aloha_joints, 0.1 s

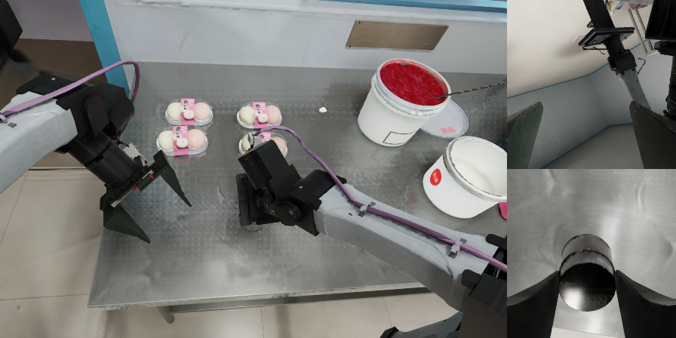R joints 37 92 63 -29 12 27, 310 -101 100, 53 13 -83, 14 -99 -7, 54. L joints -20 110 99 -86 42 -46, 250 75 209, -31 -59 -74, 55 -75 37, 87. Camera 15 -6 698, 56 -14 -82, -8 -99 11
[-0.351, 1.920, 1.727, -1.495, 0.731, -0.808, 1.00, 0.645, 1.610, 1.098, -0.513, 0.213, 0.465, 0.62]

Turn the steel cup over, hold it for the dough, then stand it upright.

[-0.390, 2.010, 1.788, -1.458, 0.908, -0.924, 1.00, 0.685, 1.436, 0.996, -0.458, 0.263, 0.561, 0.46]
